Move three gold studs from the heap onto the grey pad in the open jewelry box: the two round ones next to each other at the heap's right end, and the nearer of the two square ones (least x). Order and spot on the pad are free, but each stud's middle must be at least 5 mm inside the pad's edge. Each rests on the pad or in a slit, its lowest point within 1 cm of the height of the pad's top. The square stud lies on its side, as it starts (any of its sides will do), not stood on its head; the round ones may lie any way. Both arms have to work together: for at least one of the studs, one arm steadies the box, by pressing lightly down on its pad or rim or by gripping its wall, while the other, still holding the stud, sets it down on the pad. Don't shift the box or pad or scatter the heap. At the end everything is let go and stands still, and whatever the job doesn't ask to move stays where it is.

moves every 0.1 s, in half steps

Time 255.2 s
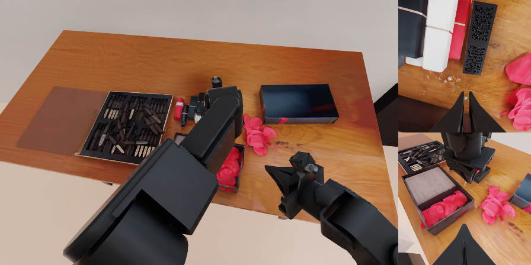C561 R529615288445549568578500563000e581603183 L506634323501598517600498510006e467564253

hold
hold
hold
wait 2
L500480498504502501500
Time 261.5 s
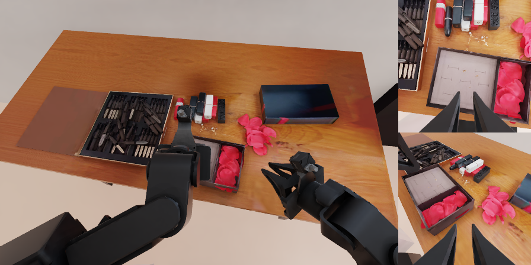C561 R529615288445549568578500563019e581603183 L487615296505586551600500492017e421578237

hold
hold
hold
hold
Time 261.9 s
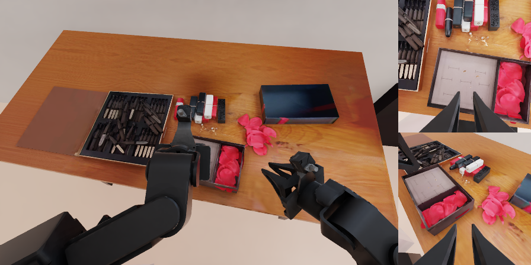C561 R529615288445549568578500563019e581603183 L486615297505586551600500491017e421578238

hold
hold
hold
hold
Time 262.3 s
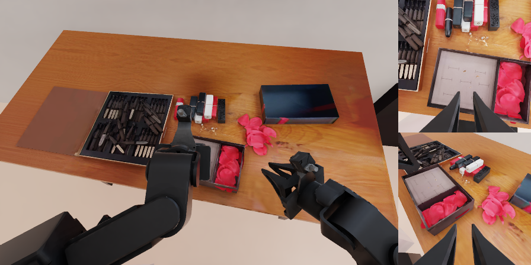C561 R529615288445549568578500563019e581603183 L486615297505586551600500491017e421578238

hold
hold
hold
hold
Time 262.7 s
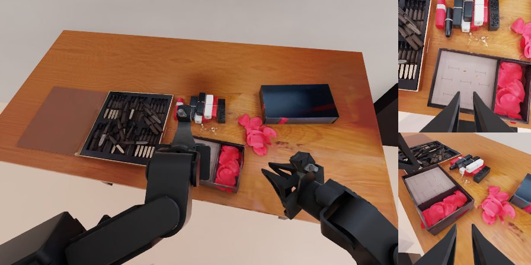C561 R529615288445549568578500563019e581603183 L486615297505586551600500491017e421578238

done
